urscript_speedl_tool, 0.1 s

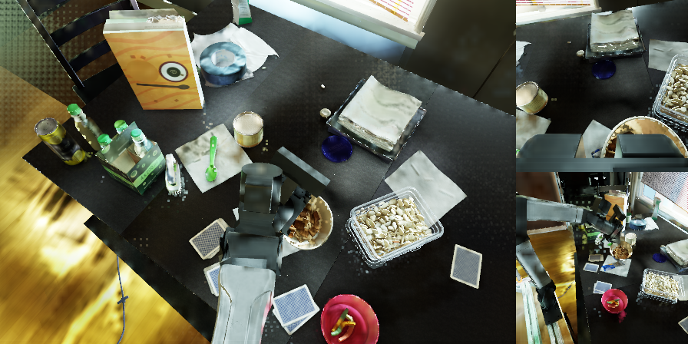R 45 605 270, 42 59 69, 79 14 -60, 4. Camera 805, -1 87 49, 100 1 0

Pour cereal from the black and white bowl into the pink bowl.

speedl(in_tool([0.008, 0.110, -0.041, -0.21, -0.04, 0.41]), a=5)
rq_move(255)
